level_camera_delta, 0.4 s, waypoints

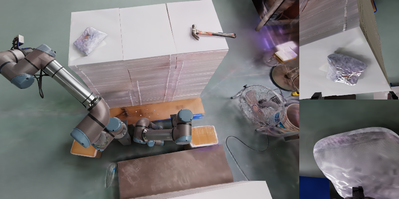R -55 2024 454, -22 69 69, -95 -1 -30, 0. L -579 784 622, 29 64 71, -94 6 32, 88. Camera 2097, 0 92 38, 100 0 0

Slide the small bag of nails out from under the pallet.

R500502467499500498499 L500499500
